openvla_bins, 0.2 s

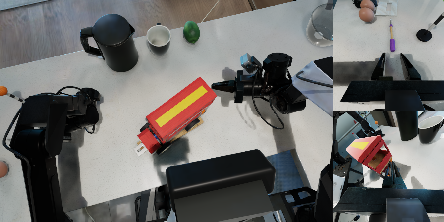R 156 -77 706, -96 -4 28, 23 -68 69, 0. L -405 69 780, -85 28 45, -16 -94 29, 37. Camera 816, 0 -27 -96

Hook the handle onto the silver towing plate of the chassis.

128 128 128 128 128 128 0 126 127 133 129 125 126 92
